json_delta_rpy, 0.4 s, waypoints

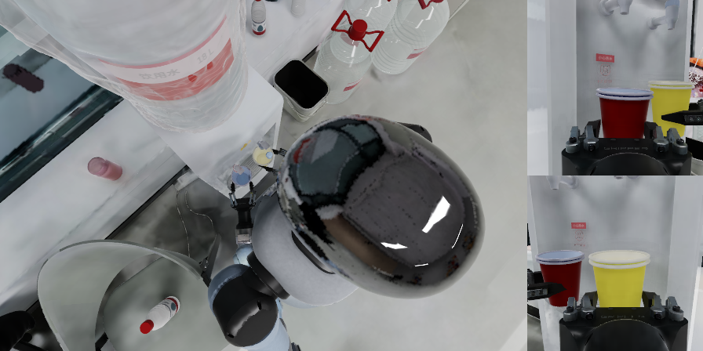R 251 -89 474, 86 49 -14, 50 -87 0, 61. L 254 22 474, 77 -63 0, -63 -77 0, 58. Camera 75 80 1467, 13 -12 -98, -70 -71 0

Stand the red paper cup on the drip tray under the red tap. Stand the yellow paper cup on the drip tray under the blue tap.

{"right": {"position": {"x": 5.9, "y": 4.6, "z": -11.3}, "rotation": {"roll": 0.4, "pitch": 0.1, "yaw": -0.1}, "grip": 0.73}, "left": {"position": {"x": 4.5, "y": -5.5, "z": -12.3}, "rotation": {"roll": 0.0, "pitch": 0.1, "yaw": -0.1}, "grip": 0.67}}
